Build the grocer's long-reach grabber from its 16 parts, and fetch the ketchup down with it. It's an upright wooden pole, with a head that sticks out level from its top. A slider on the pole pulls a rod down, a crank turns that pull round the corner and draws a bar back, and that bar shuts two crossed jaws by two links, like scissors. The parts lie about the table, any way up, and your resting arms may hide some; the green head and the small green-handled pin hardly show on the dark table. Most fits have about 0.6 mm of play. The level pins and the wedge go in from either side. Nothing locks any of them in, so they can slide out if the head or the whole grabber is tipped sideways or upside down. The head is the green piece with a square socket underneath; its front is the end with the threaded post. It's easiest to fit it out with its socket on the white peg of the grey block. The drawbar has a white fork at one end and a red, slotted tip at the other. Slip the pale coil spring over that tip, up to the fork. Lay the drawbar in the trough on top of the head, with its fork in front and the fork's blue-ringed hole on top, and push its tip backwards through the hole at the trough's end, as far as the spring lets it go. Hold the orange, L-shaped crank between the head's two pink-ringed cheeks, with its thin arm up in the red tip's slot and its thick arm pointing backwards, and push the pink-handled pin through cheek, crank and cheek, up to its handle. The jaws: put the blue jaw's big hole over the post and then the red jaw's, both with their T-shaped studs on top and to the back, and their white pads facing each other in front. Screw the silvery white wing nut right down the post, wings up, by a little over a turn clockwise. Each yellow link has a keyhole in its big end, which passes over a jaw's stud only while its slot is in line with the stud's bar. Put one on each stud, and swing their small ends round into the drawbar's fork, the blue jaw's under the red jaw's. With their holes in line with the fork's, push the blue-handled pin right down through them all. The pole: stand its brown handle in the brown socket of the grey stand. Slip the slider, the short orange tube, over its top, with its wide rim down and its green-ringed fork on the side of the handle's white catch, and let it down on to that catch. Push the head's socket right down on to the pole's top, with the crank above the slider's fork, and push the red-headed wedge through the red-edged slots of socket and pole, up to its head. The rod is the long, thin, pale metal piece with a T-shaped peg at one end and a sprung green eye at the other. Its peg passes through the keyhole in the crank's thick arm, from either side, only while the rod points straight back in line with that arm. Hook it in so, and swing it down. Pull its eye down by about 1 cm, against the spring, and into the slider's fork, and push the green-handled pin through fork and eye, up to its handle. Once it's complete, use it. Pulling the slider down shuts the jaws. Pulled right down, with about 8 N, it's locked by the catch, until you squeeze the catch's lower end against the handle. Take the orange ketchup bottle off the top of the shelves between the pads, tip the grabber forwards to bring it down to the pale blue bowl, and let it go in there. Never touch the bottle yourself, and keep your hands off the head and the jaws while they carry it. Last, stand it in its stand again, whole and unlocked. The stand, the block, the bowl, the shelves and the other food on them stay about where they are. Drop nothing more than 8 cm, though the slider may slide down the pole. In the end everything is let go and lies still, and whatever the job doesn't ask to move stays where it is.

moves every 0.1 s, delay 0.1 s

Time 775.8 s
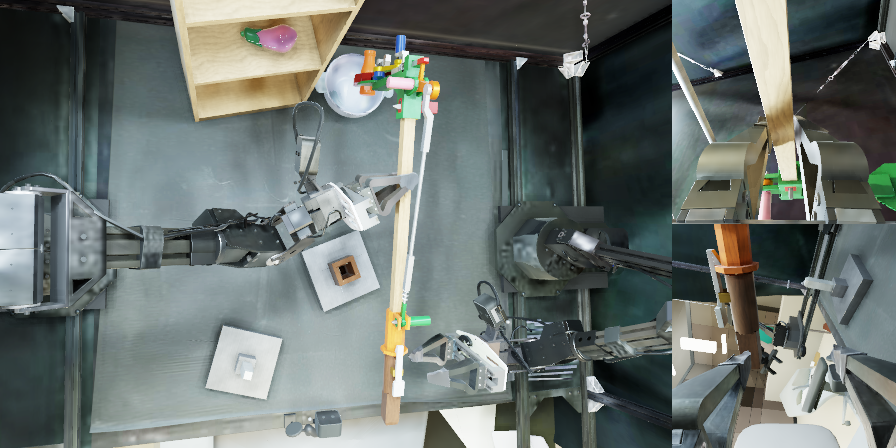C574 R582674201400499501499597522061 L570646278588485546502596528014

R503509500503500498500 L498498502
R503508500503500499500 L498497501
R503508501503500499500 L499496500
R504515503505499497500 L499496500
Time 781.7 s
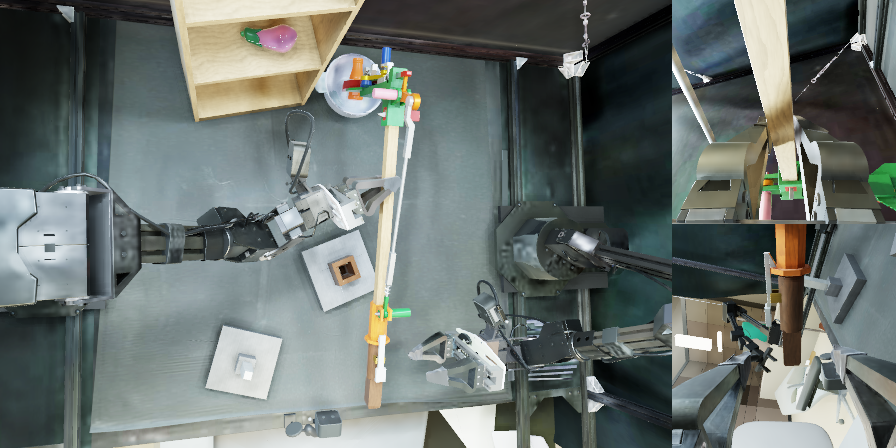C574 R582676201400500501500597525061 L569660279588486545500595530014

hold
hold
R497499499
R494498498
R488497498
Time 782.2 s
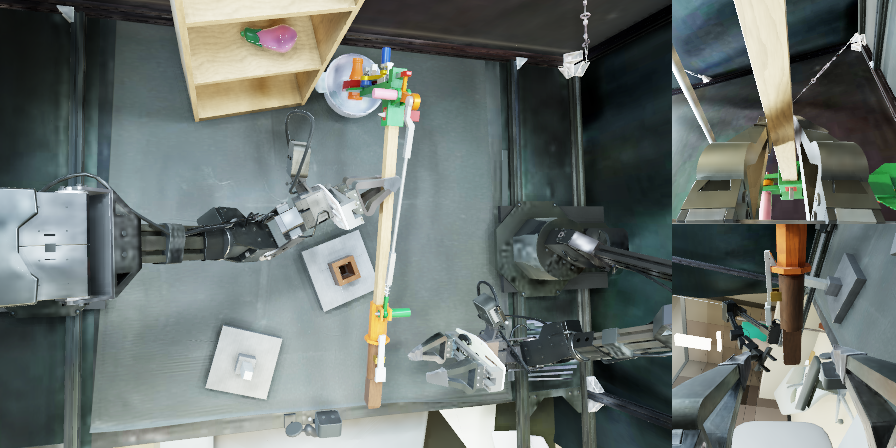C574 R582676201400500500500597525061 L569660279588486545500595530014

R483498500499501499500
R479499502
R478500503
R477500503
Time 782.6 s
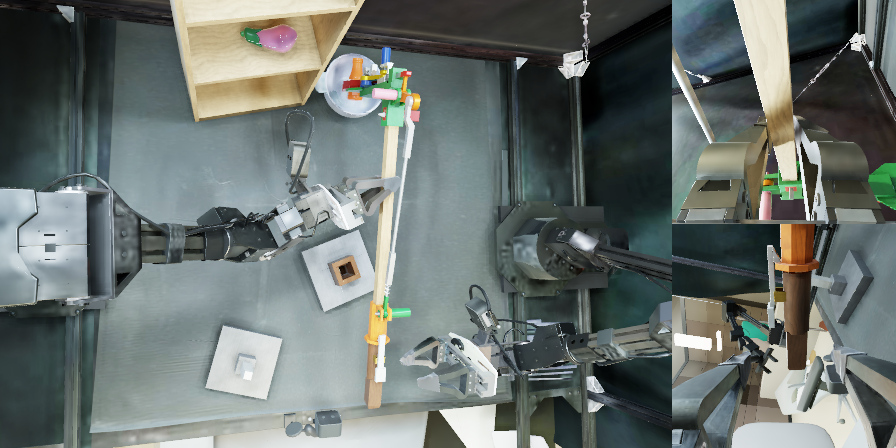C574 R577676199400500500500597524061 L569660279588486545500595530014

R477500503
R477500503
R477500503
R477499503
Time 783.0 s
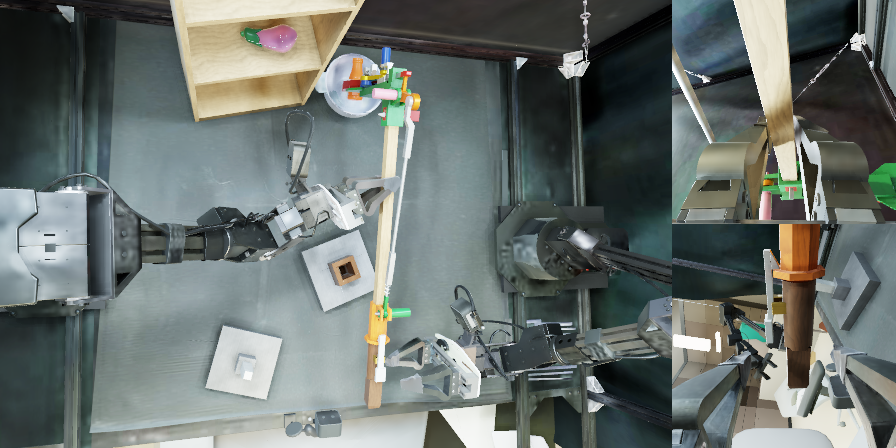C574 R570676199400501500501597524061 L569660279588486545500595530014

R478499503
R481499503
R484498502
R490498502
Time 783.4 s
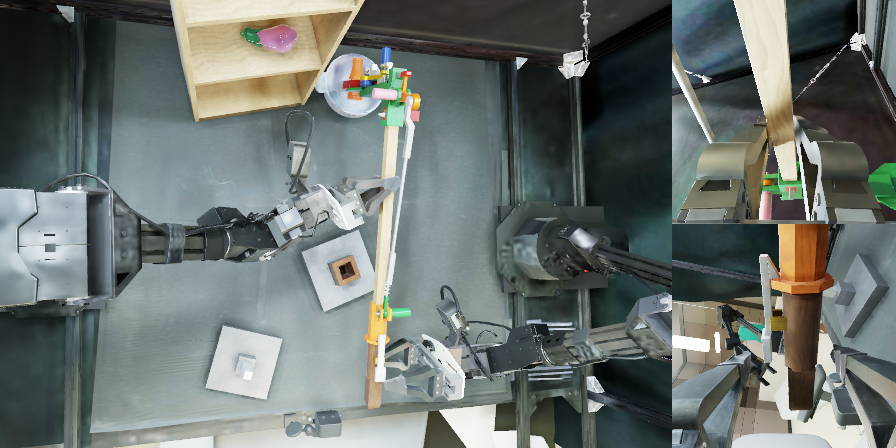C574 R563676199400501500501597525061 L569660279588486545500595531014

R494499502
R497498502
R497498503
R497498503
R497498503
R497498503
R497498503
R498498503
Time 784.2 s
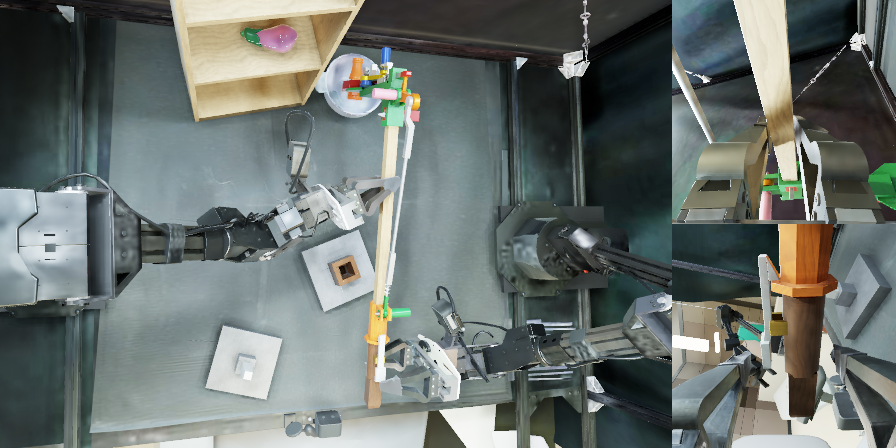C574 R562676199400501500501597525061 L569660279588486545500595531014

R499499503
hold
hold
R500499501500500500460
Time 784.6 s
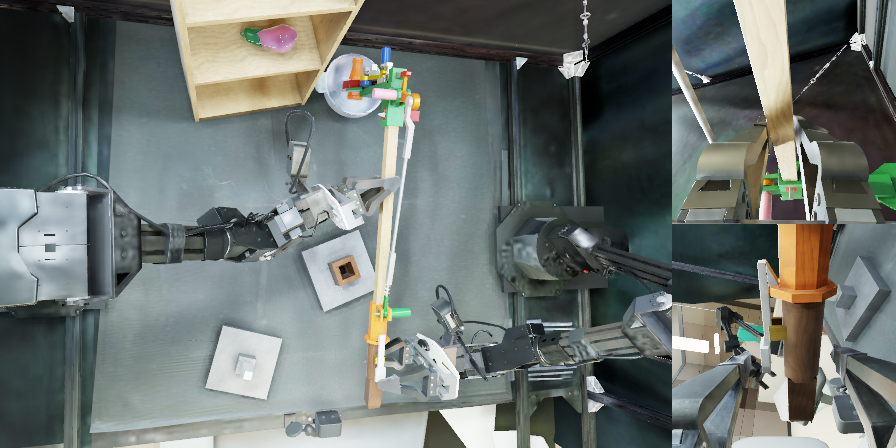C574 R562676200400501501501597525061 L569660279588486545500595531014

R500498500500500501460
R500498500499500501474
R500499501500500500487
R500499500500500500487
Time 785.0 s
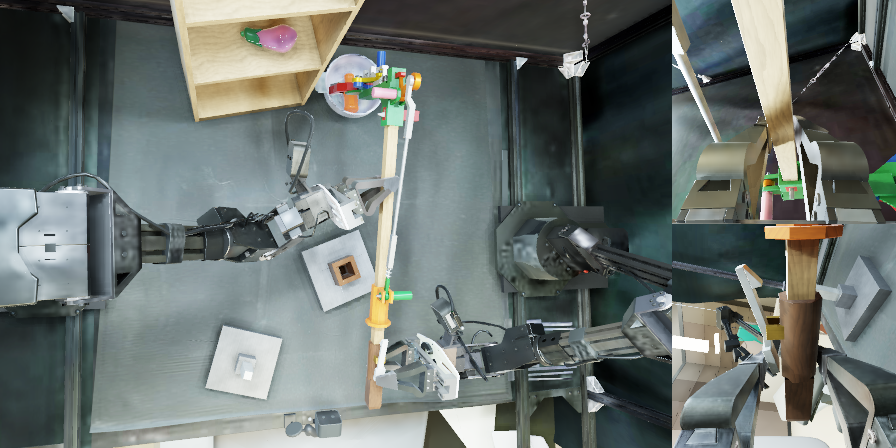C574 R562676200400501501501597525036 L569660279588486545500595531014

R500498500499500501487
hold
hold
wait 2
R500499500500500500527
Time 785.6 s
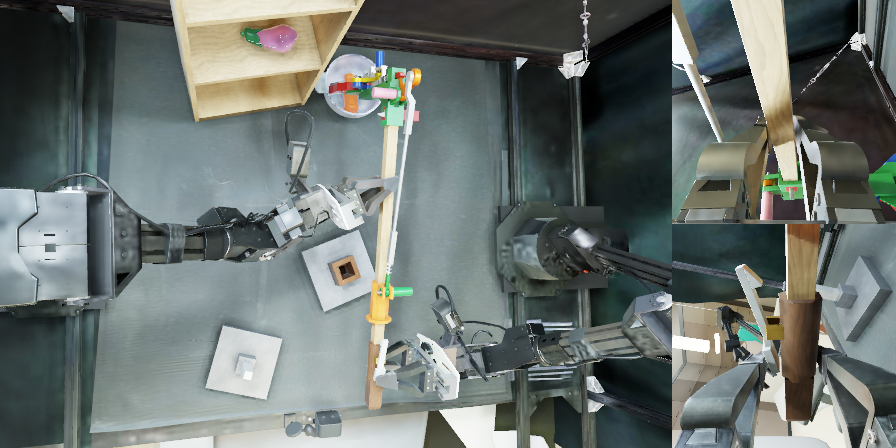C574 R562676200400501501501597525036 L569660279588486545500595531014

R500500500500500500527
R500500500500500500518
hold
hold
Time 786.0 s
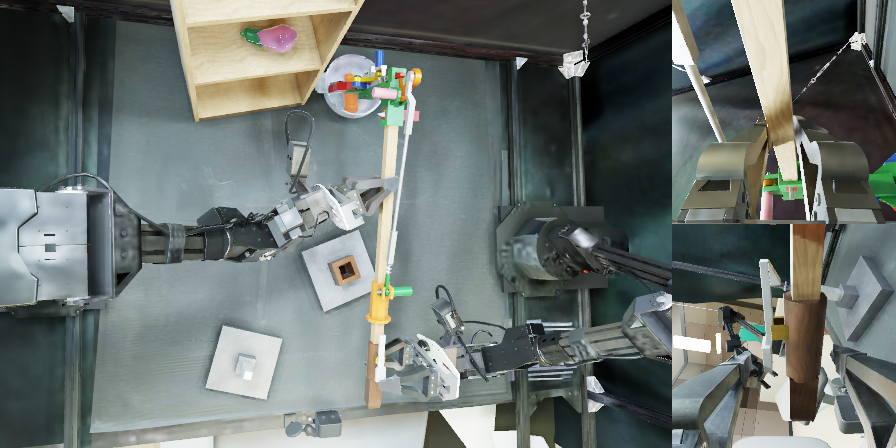C574 R562676200400500501500597524061 L569660279588486545499595531014

hold
R505501500
R510501500
R526501499
R540500497
R544500503495502498500 L500495500
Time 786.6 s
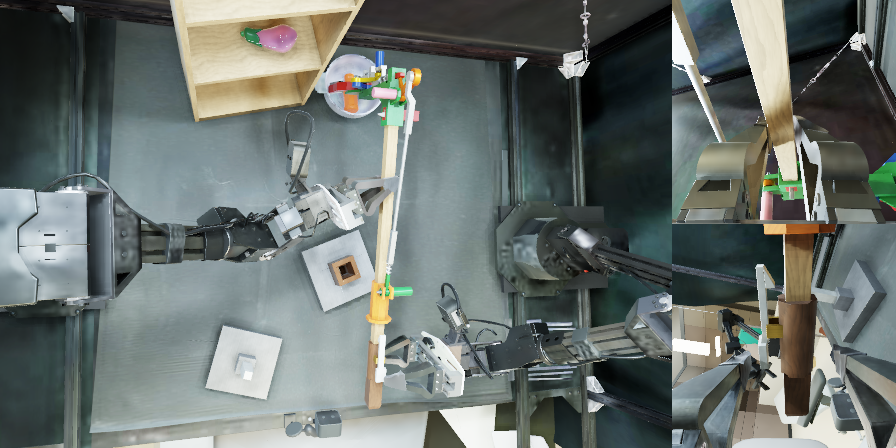C574 R566676201400500502501597524061 L569660279588486545499595531014

R541501512491505497500 L500490500
R524506531481513493500 L500479500
R509510545472519491500 L500467500
R501514554466523490500 L500458500
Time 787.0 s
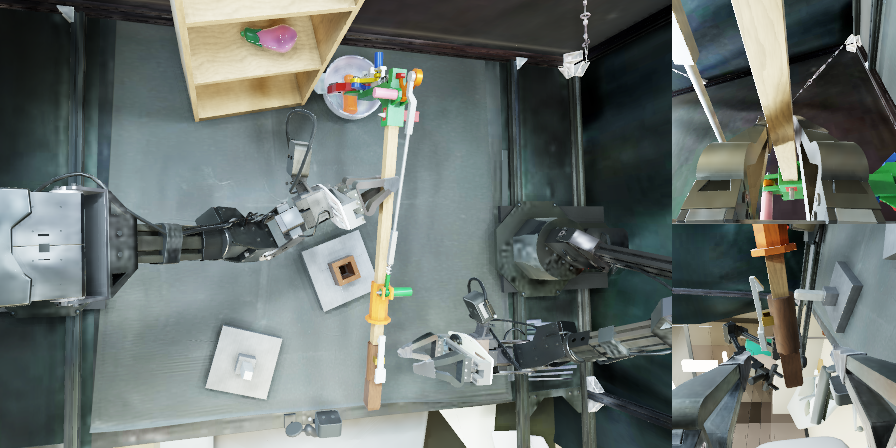C574 R577676206401506510507600507061 L569659279589489545497595530014

R499515557464525491500 L501454500
R502516553463525492500 L501451497502500497490
R505517548463525494500 L501451495504500497490
R508518543463525496500 L501446486508500497490
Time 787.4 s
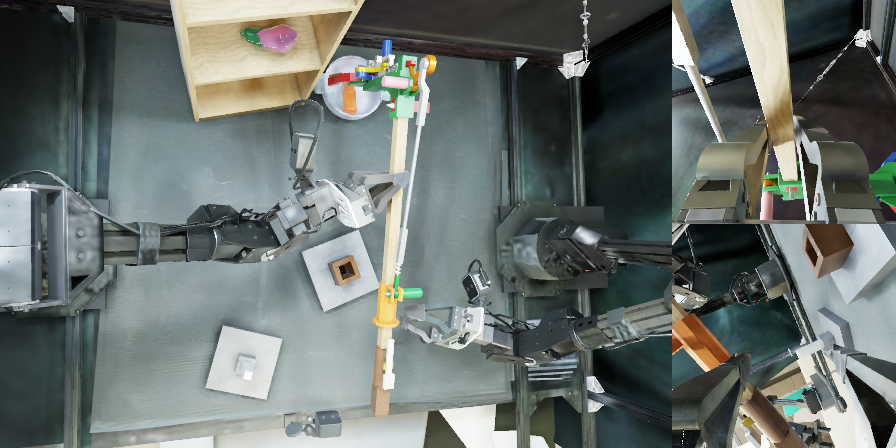C574 R576681225409526532511590458061 L568649279588489545496595531014

R510518538462526497500 L501443476512500497490
R512517533462526499500 L501439466515501496490
R513516529462526501500 L501437461517501496490
R513514524463525502500 L500439461519500497490
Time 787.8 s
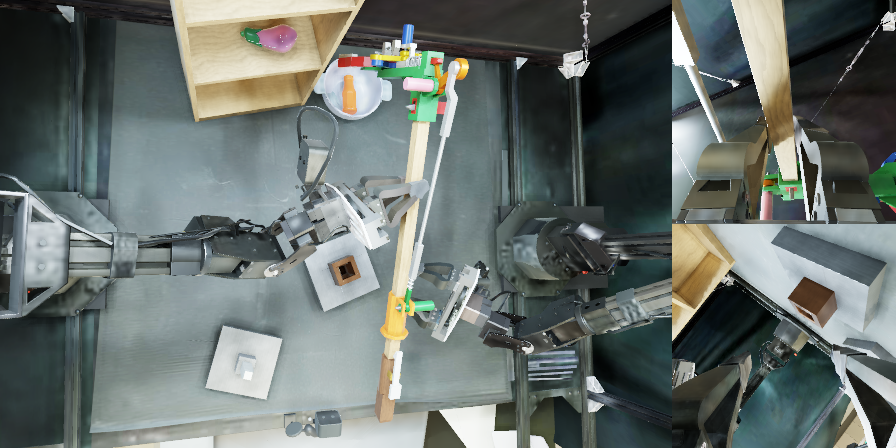C574 R578685237420543542495565424061 L569636274588484544495590543014

R513514521463526503500 L500440462520499496490
R512512517462527504500 L499443465521499496490
R512511513462526505500 L498444468521499496490
R510508509463526507500 L498445471521498497490
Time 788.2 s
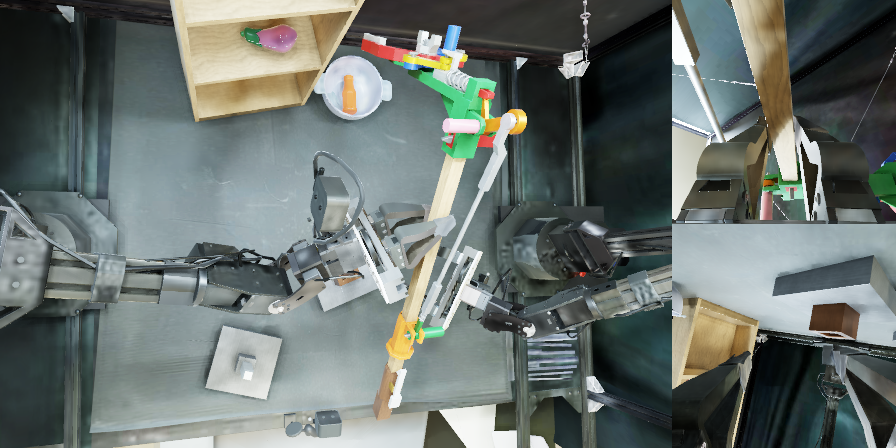C574 R582689246433562541461517410061 L570619260588473539493574567014

R509507507463527508500 L498448474521498497490
R507505504463527508500 L497451476521498498490
R506503502463527509500 L497454478522497498490
R503499500463527510500 L496456480522497498490
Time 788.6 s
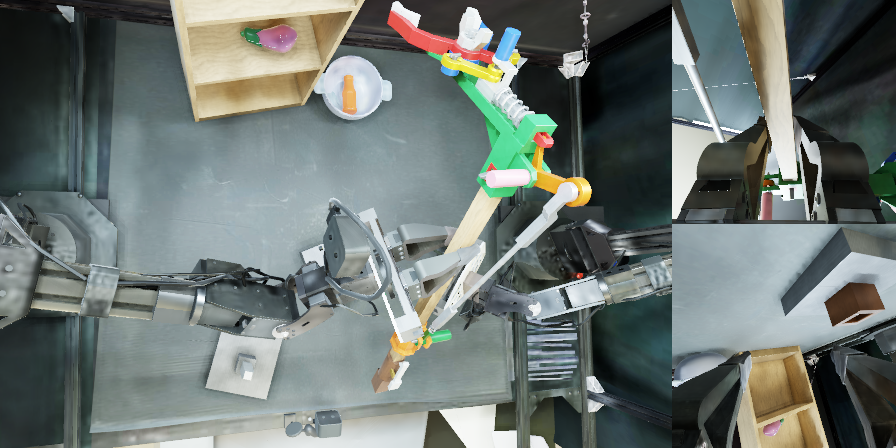C574 R584690249438572532433474430061 L570607253587465534488553584014

R501496499463526511500 L495458481521497498490
R499493498463526512500 L494462484521496499490
R497490498463527513500 L492464486521496499490
R495487497463526513500 L490470489520495500490
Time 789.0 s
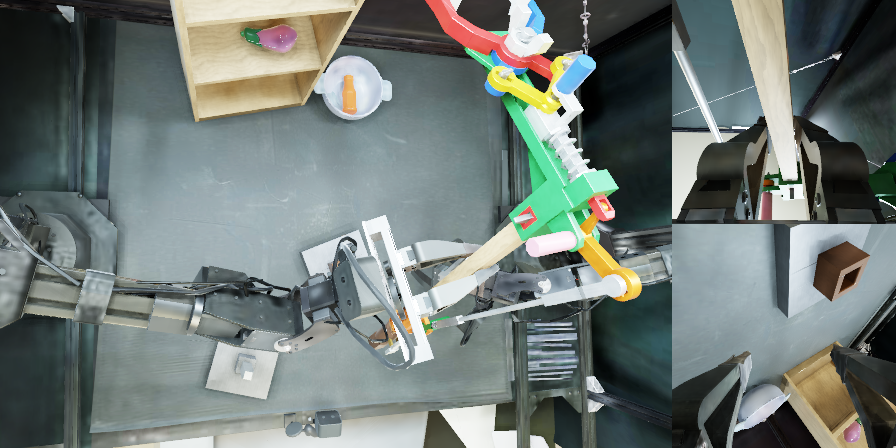C574 R585687250436574520423441474061 L570598248587460529481528594014

R494485497463525513500 L489474490520494500490
R494486498469521512500 L487485491519492501490
R494487498475516510500 L485495491518491502490
R496493497485509506500 L485504492513492501490
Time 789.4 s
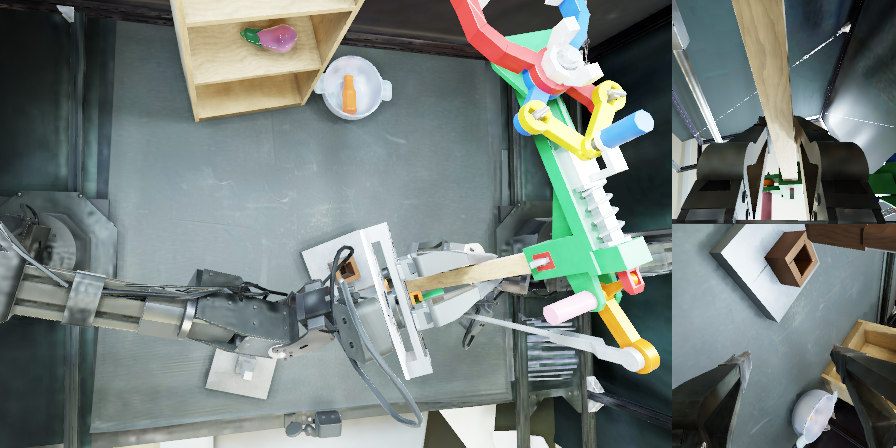C574 R583682250430570511433429521061 L567595246586456527471503596014

R498498497492504502500 L487511493509494501490
R499502496496501500500 L491506495505497500490
R499501497 L495501497
R499501498 L497496497
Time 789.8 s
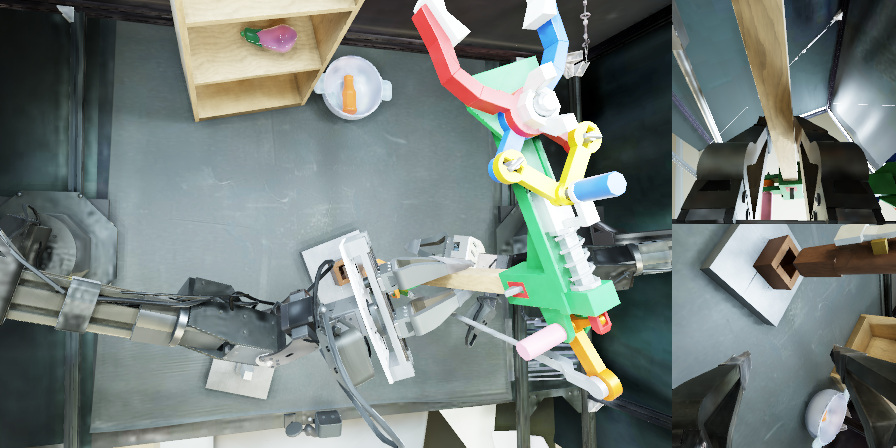C574 R583681250428569509436430531061 L564598244585455529464492593014

R498501497 L498496497
R498501497 L498495497
R498501497 L498495497
R498501497 L498495497
R499502497 L498495497
R498501497 L498495497
R498501497 L498495497
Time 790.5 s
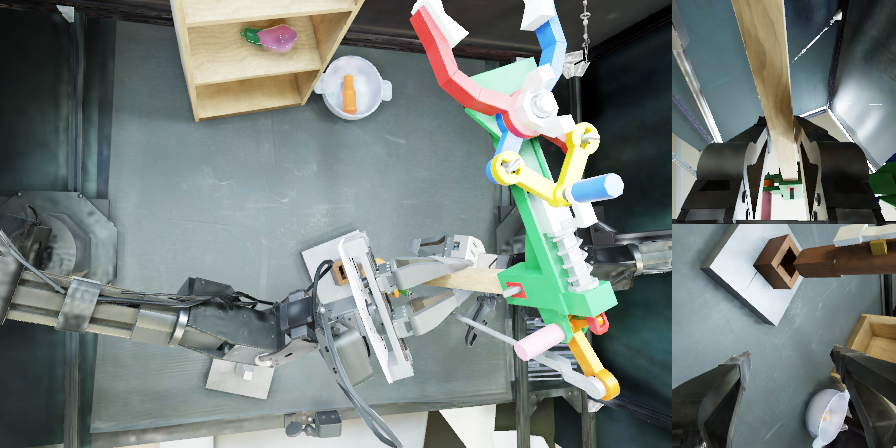C574 R583681250428569509436430531061 L564598244585455529464492593014

R498501497 L499497498
R498501497 L499498499
R498501497
R498501497
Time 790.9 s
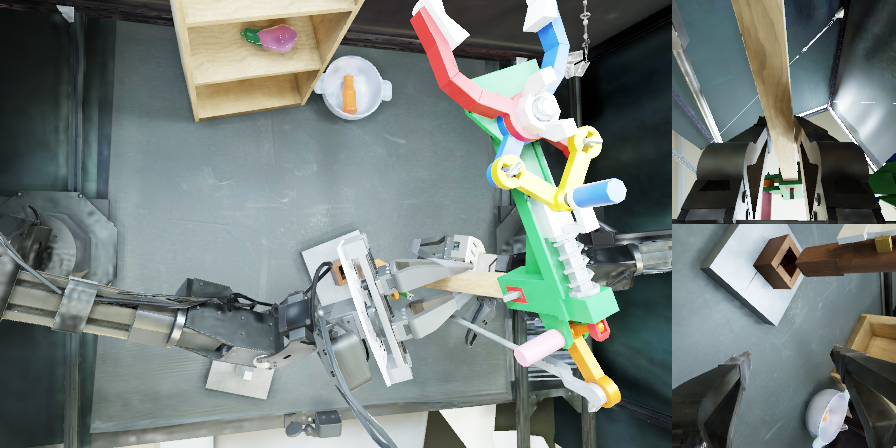C574 R583681250428569509436430531061 L563598244585455528465492593014

R498501497
R498501497
R499501498
R499501498
R499501498 L500502499
R499501498 L499504498
R499502498 L498508497
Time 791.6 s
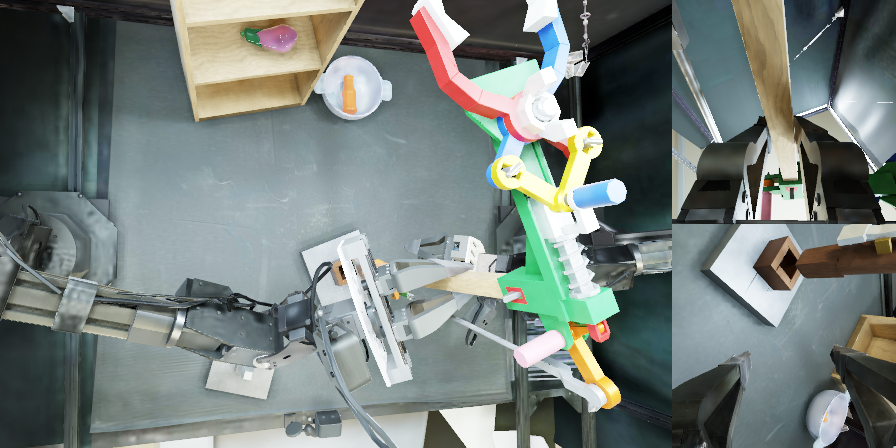C574 R583681250428569508436430531061 L563597244585454528465492593014

R499501498 L498512497501500500490
R499501498 L499511498
R499501498 L501510499
R499501498 L502509500
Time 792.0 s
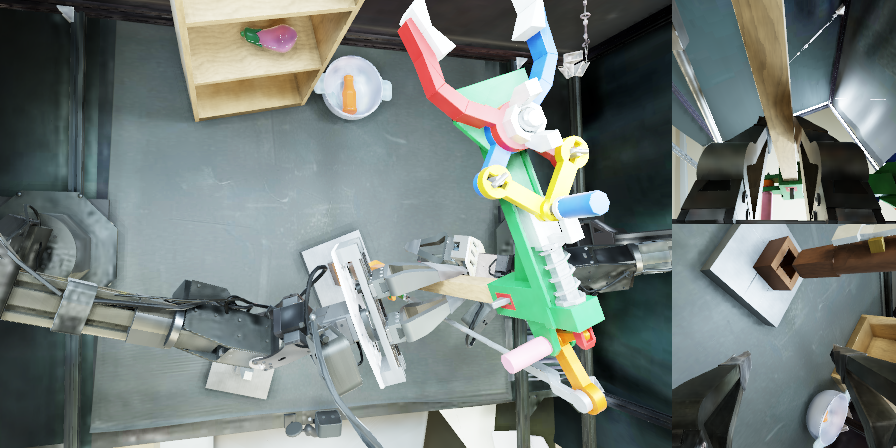C574 R583681250428569508436430531061 L562599243584453527465491593014

R499501498 L503508500
R499501498 L503509500
R499501498 L503508500
R499501498 L503508500
R499501498 L503508500
R499501498 L503508500
R499502498 L503508500
R499501498 L503507500
R499501498 L503508500
R499501498 L503508500
R499501498 L503508500
R499501498 L503508500
R499501498 L503508500
R499501498 L503507500
R499501498 L503505500
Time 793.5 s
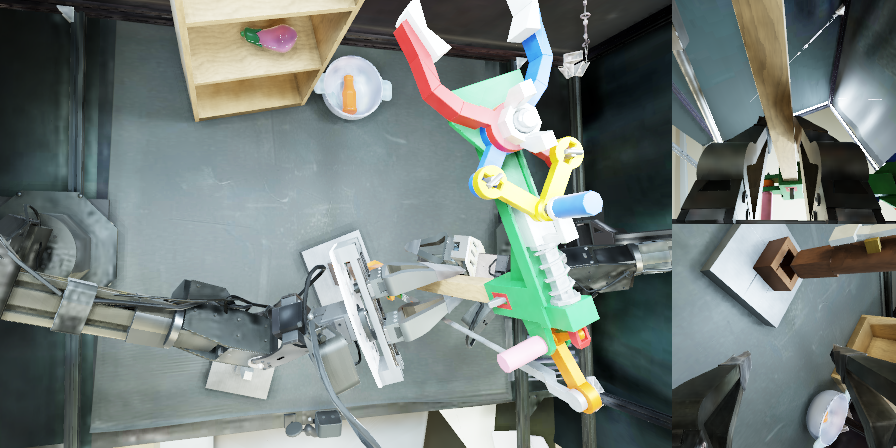C574 R583681249428569508436430531061 L562599243584453527465491593014

L503505500
L502504500
L502504500
L502504500
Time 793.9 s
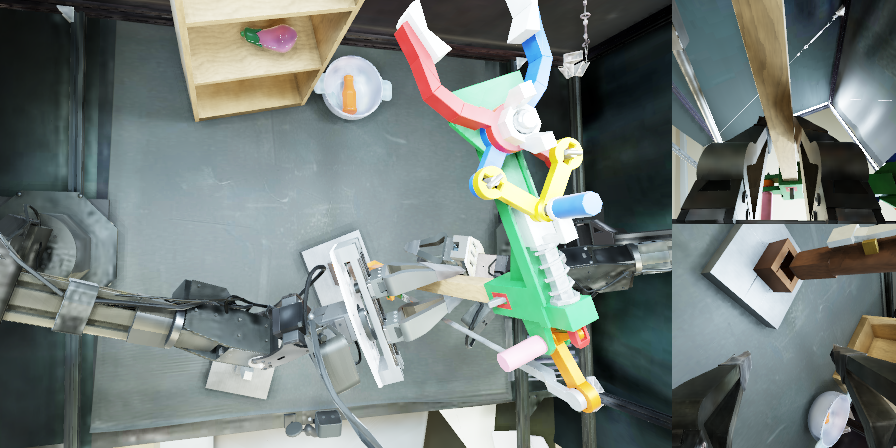C574 R582681249428569508436430532061 L562600243584453527465491593014

L502504500
L502504500
L502503500
L501503500
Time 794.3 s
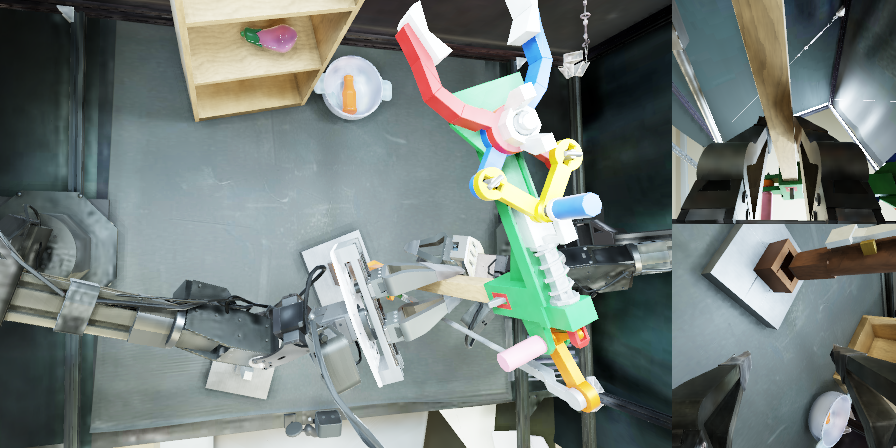C574 R582681249428569508436430532061 L562600243584453527465491593014

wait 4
L501503500
L501506500
L500510500
L500514500
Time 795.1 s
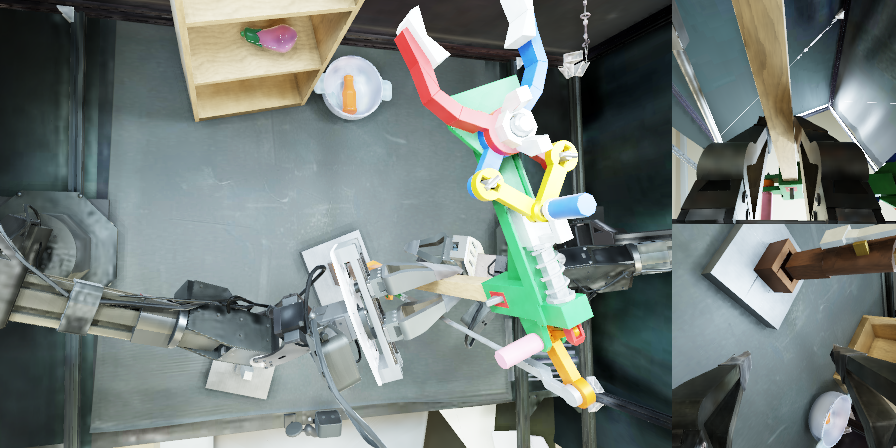C574 R582681249428569507436430532061 L563602243584454528465491593014

L500516500
L500517500
L500517500
L499516500
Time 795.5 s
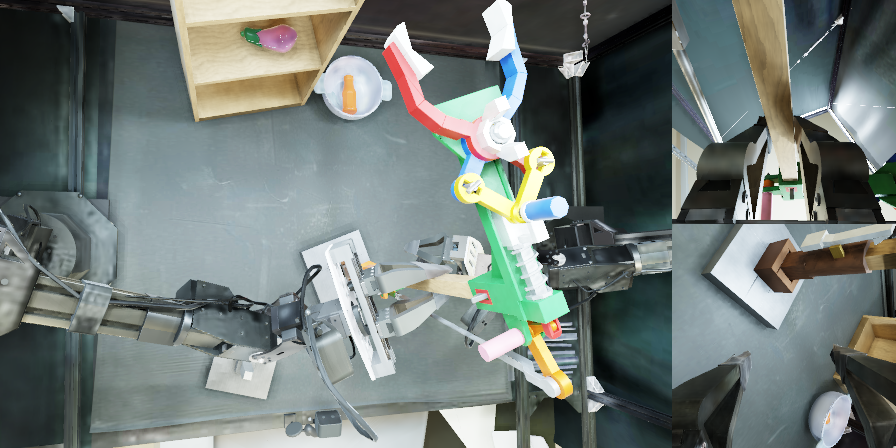C574 R582681249428569507436430532061 L563607243584454528465491593014

L499515500
L500516500500499500490
L500514500
L500511500
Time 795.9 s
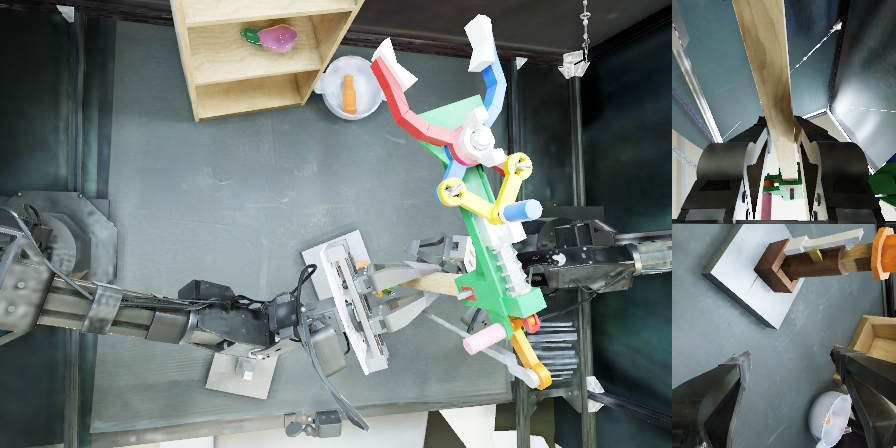C574 R582681249428569507436430532061 L563613243584454528464492593014

L499506499
L499503500
L500503499
L501503499
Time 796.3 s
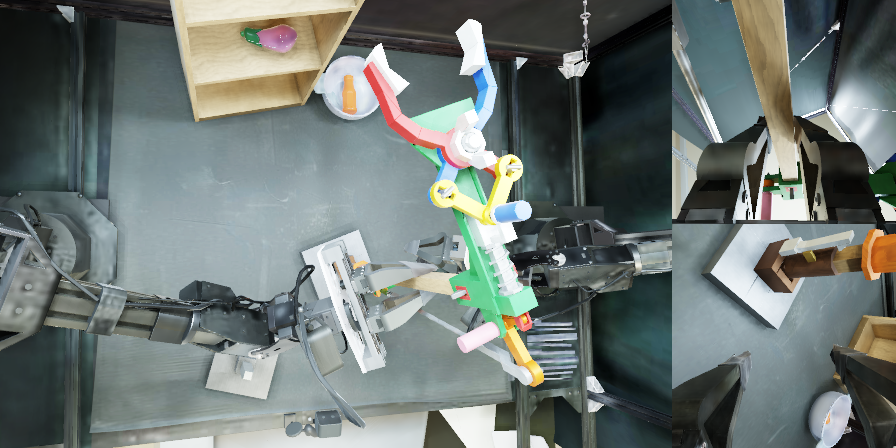C574 R582681249428569507436430532061 L562614243584453529464492593014

L501503499
L501503499
L501503499
L501503500
L501503500
L500503500
L501503500
L500503500
L501503500
L500503500
L501503500
L501504500
L501503500
L501503500
L501503500
L501503500500500501530
L501503500500500501530
L501503500500500501522
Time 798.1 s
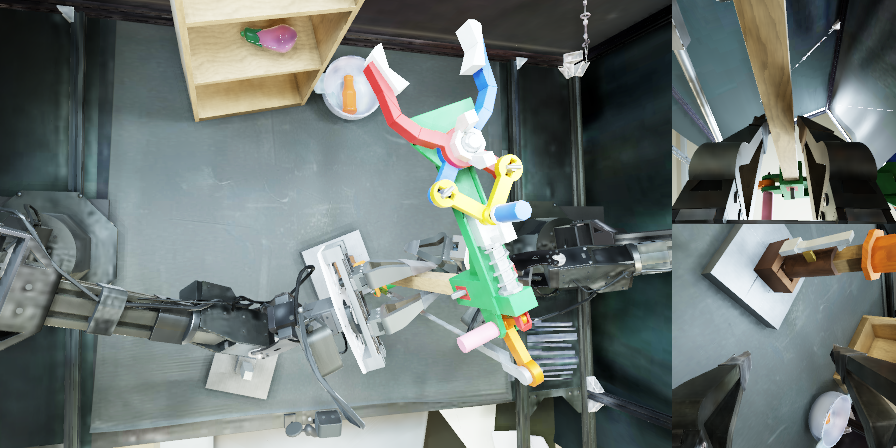C574 R582681249428569507436430532061 L562614243584453528464492593029

L500503500500500501505
L501503500
L500503500
L500503500
L500503500
L500503500
L500503500
L501502500
L501502500
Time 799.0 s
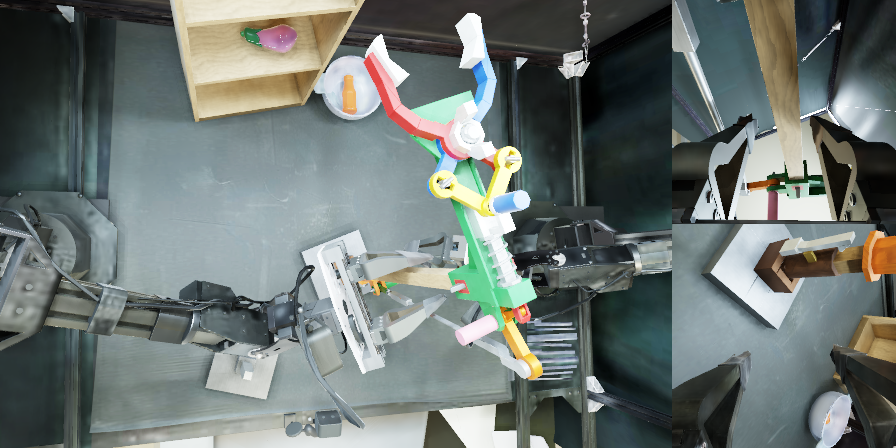C574 R582681249428569507436430532061 L562614243584453528464491593042

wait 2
L497502500
L495503499
L489506497
L485506496
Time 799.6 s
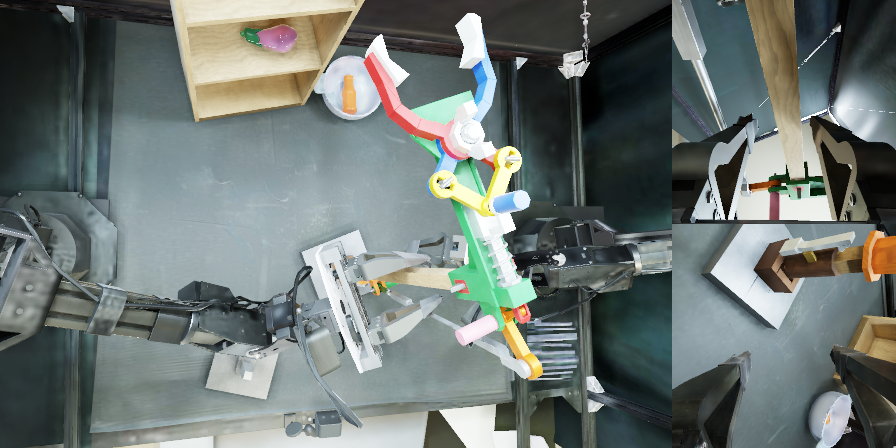C574 R582681249428569507436430532061 L562616242584454528464491593042

L477507494
L471507494
L467509493
L466511492
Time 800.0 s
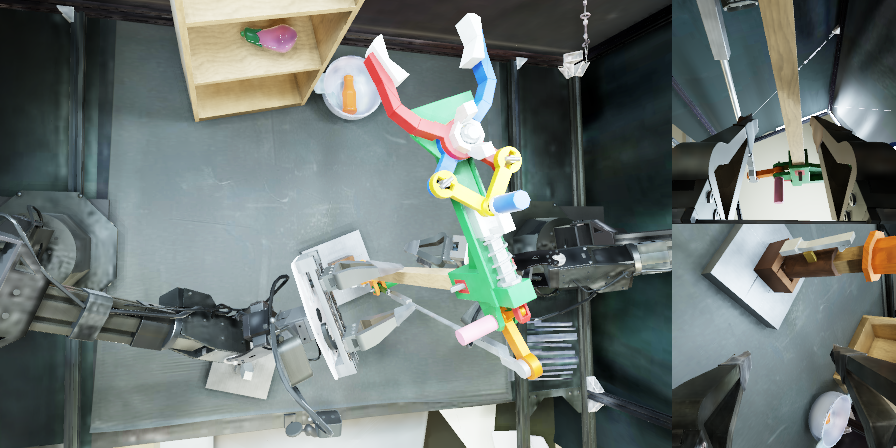C574 R582681249428569507436430532061 L555621239585455528464490593042

L472510494
L477507496
L486502500
L493498501
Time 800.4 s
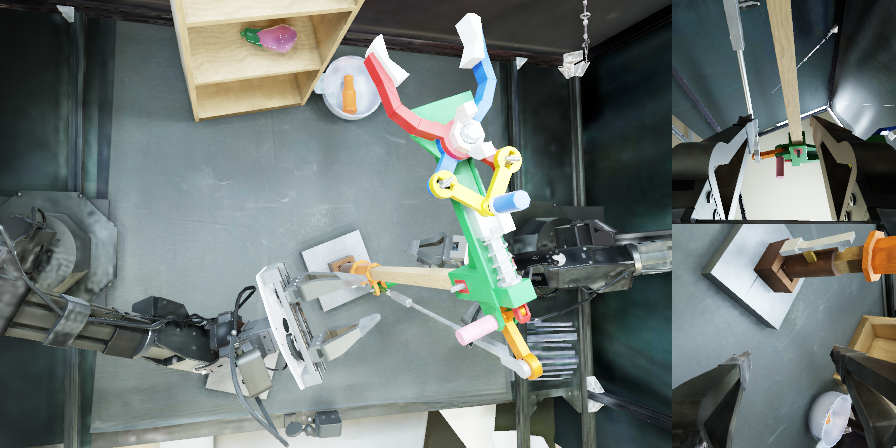C574 R582681249428569507436430532061 L546625236585454528464490593042

L497497502
L498498502
L497497502
L498497501
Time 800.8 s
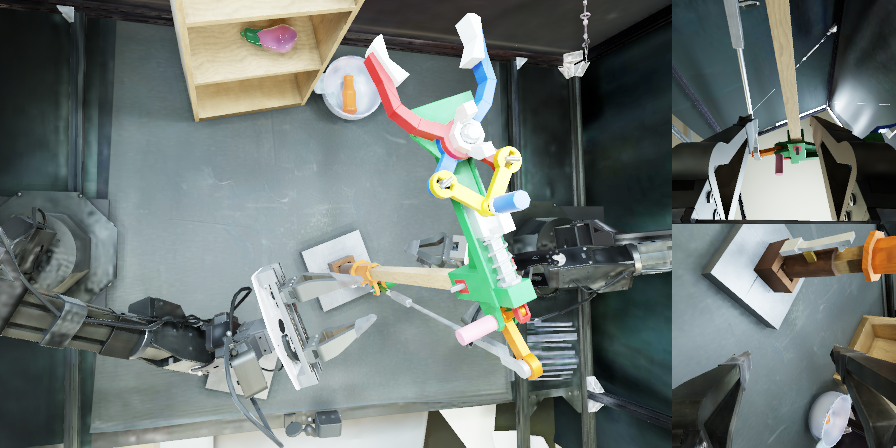C574 R582681249428569507436430532061 L545626236584454528464490593042

L498498502
L498497501
L498497501
L498497501
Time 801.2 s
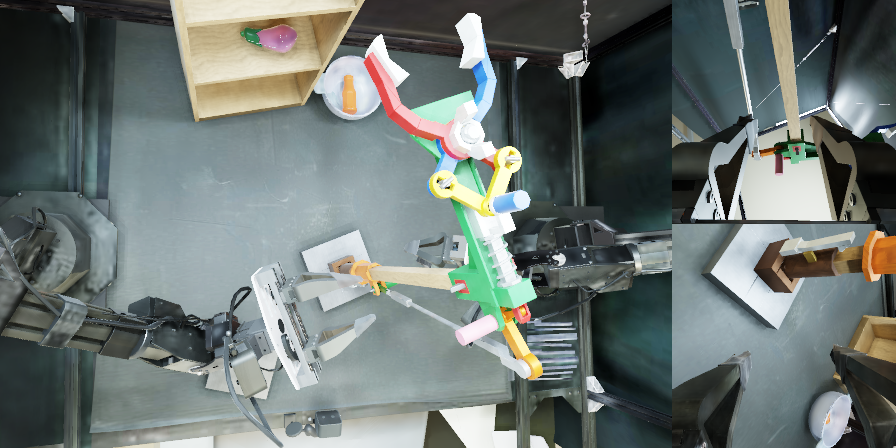C574 R582681249428569507436430532061 L545626236584454528464490593042

L498497501
L498497501
L498497501
L498497501
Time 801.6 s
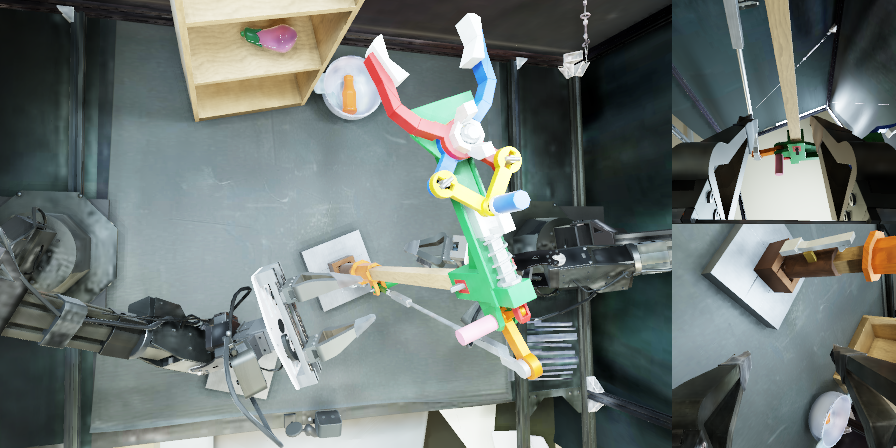C574 R582681249428569507436430532061 L545626236584454528464490593042

L498497501
L498497501
L498497501
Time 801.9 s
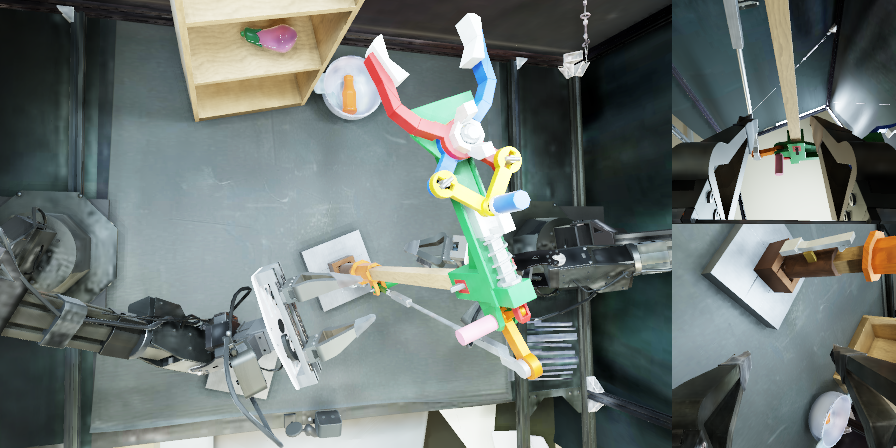C574 R582681249428569507436430532061 L545626236584454528464490593042

L498497501
L498497501
L498497501
L498497501
L498497502
L498497501
done
